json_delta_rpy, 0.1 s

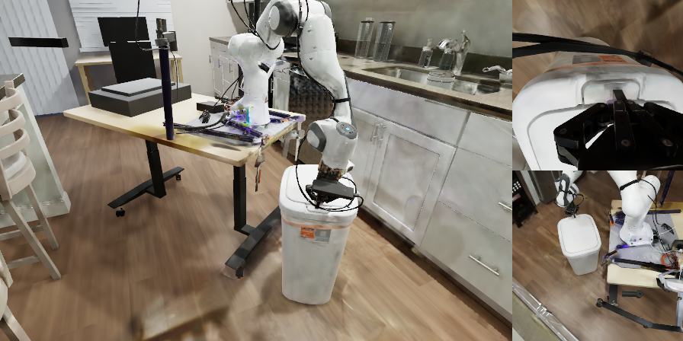R 433 -273 -328, -21 10 -97, -91 -38 16, 0. Camera 689 -1147 314, -45 75 -49, 86 52 0

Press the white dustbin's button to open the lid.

{"arm": {"position": {"x": 0.0, "y": 0.1, "z": -0.4}, "rotation": {"roll": -0.3, "pitch": -0.1, "yaw": 0.0}}}
